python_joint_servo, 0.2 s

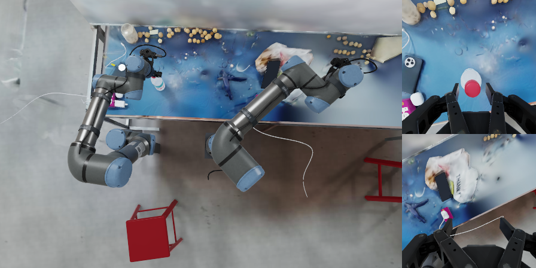R joints -136 -85 -86 -88 94 -21, 267 -717 419, 18 -8 -98, -43 -90 0, 87. L joints -96 -71 -126 -61 89 4, 368 102 223, 19 -4 -98, -19 -98 0, 54. Camera -98 -217 1540, 11 3 -99, 5 -100 -2
right.servo_j([-2.368, -1.489, -1.504, -1.532, 1.648, -0.359])
right.gripper.move(0.087)
left.servo_j([-1.683, -1.242, -2.207, -1.063, 1.556, 0.070])
left.gripper.move(0.054)

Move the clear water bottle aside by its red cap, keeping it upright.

left.servo_j([-1.682, -1.244, -2.221, -1.044, 1.556, 0.070])
left.gripper.move(0.051)
